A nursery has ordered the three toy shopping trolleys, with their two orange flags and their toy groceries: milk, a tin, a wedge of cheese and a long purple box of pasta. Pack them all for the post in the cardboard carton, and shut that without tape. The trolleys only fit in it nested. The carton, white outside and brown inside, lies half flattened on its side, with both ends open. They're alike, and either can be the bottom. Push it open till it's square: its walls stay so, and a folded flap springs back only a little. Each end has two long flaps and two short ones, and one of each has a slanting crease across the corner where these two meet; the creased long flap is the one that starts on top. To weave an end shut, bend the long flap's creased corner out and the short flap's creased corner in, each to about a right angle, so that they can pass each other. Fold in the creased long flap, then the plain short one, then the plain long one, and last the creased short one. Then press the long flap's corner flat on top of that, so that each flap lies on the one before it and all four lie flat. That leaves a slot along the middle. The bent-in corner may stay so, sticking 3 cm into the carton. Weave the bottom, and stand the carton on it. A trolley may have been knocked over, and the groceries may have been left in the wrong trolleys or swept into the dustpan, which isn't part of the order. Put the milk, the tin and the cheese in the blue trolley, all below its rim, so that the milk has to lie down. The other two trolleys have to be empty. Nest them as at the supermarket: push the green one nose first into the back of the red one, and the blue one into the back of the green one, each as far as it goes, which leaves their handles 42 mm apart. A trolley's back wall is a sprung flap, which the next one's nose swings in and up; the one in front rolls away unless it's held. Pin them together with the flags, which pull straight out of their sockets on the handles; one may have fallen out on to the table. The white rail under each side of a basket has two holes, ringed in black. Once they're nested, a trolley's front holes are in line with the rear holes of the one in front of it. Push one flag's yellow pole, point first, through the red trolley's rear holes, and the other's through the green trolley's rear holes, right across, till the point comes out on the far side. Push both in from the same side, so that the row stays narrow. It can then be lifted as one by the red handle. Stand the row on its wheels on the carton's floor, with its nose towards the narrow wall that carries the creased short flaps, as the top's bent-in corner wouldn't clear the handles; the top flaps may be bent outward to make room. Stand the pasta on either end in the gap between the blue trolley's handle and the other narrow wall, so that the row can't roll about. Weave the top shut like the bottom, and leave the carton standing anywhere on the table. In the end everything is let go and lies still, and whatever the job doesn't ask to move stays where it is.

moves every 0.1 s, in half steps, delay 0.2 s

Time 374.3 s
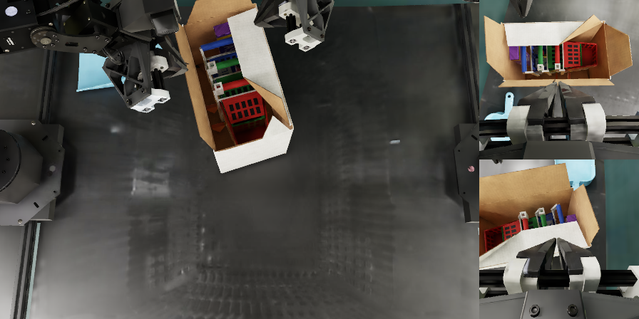C575 R500648349430571494491500600000 L473641325555582519528503404000

R501488507
R500494504
R499496502
hold
hold
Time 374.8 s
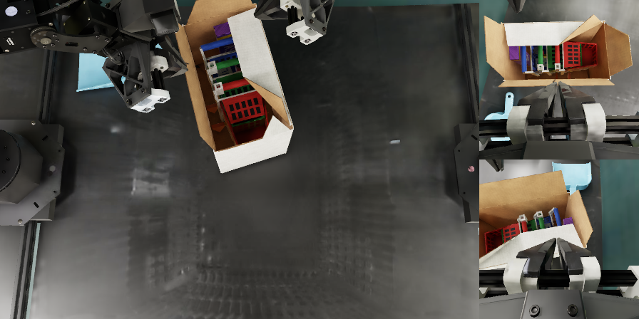C575 R500646350429570494492500600000 L473641325555582519528503404000

hold
R480496533500520500500
R463494565501542498500
R453498580501550498500
R449506574501546496500
R449506568501542496500
R450506564504540495500
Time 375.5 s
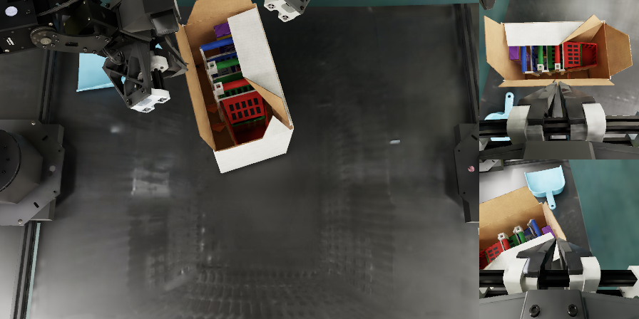C575 R495643364430569515522501598000 L473641325555582519528503404000

R451512562504538495500
R452514560504538495500
R469544535502522494500
R482568512503508497500
R495558470
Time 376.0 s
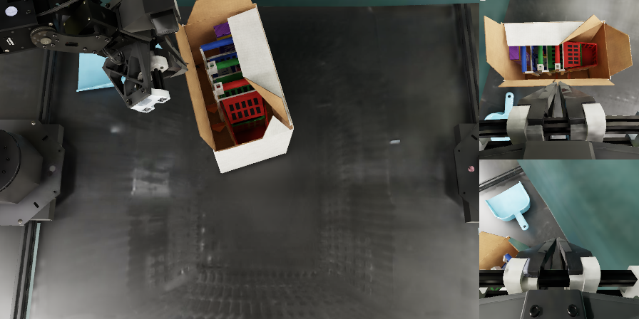C575 R486645379439570536551500586000 L473641325555582519528503404000

R508544437
R514524413
R514504406
R516510412
R519526415
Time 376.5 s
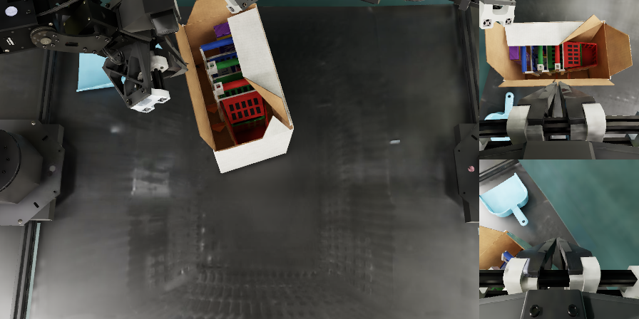C575 R488651368439570537552500585000 L473641325555582519528503404000

R517546425
R514560434501496496500
R499558450501496496500 L472512489
R487548462501496496500 L443528475
R500518468501494496500 L453554479
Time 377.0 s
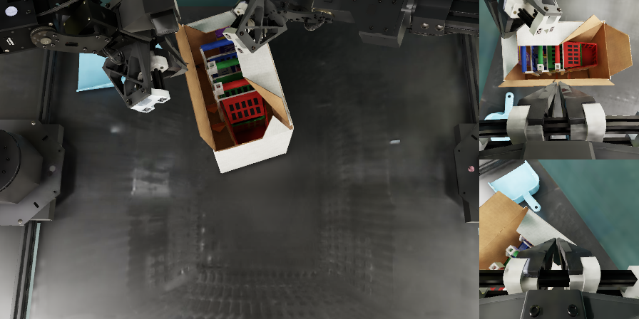C575 R491657357439570538553501585000 L472641324555582519528503404000

R519496469500494494500 L477574488
R543484468500486496500 L523558501
R559480466501478496500 L556536510
R564484470501476498500 L576526515
R567488479498480499500 L586520517
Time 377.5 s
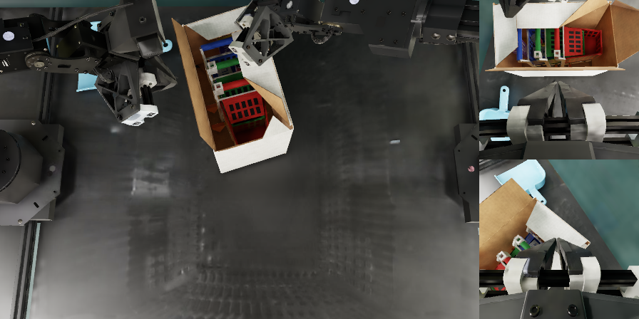C575 R495655351437570533545498589000 L470651324554582519529504404000

R567490479496480499500 L576536515
R567492478496480499500 L564554513
R567496469496476499500 L537548519
R566500460494474498500 L515536528
R556504436494470498500 L504510521
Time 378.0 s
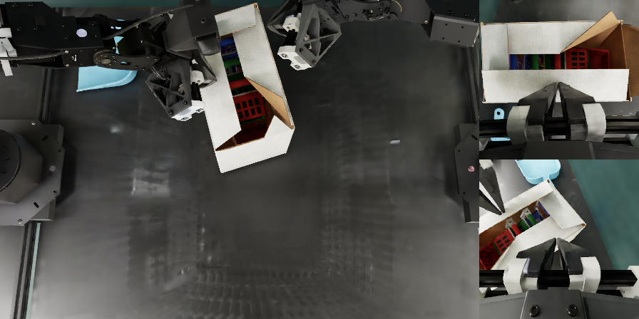C575 R509648345431569520524497597000 L485659328555581519528504404000

R550510414494464498500 L498492514
R540518395494458498500 L506456468
R536522383494456498500 L517424427
R524524415494472498500 L526408392
R511524451493486495500 L528410378503506497500
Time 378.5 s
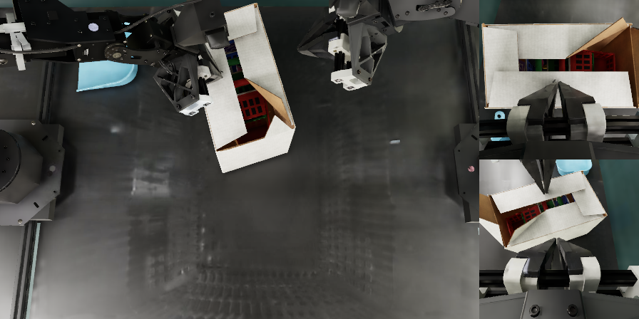C575 R518646330427568501498497600000 L485656326553583519531502405000

R506528479496496494500 L530436372503504497500
R505526487496498494500 L535458365
R504528489497498492500 L537480371
R504526491499498493500 L536498374
R503522493498498495500 L524532424
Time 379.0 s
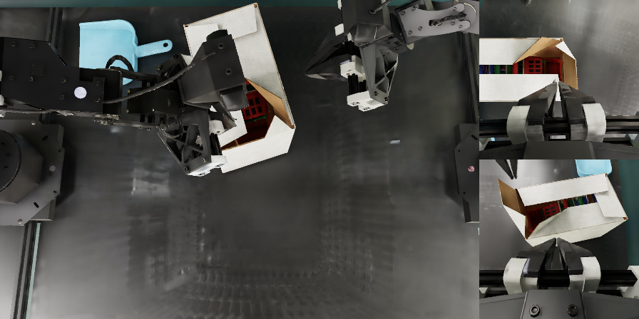C575 R519646325426568496493498600000 L493644298554582518529502404000

R502518494 L512562464
R501510498 L500550506
R500508500 L491532527
L487514542
L483508552
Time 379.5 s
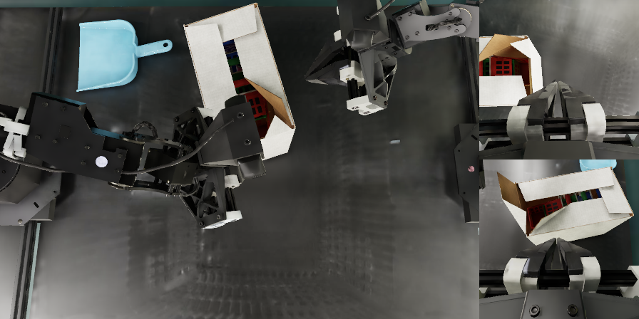C575 R520648324428569495493499600000 L496651289555582518528503404000

L479504563
L475504574
L474516576
L473530573
L483544553
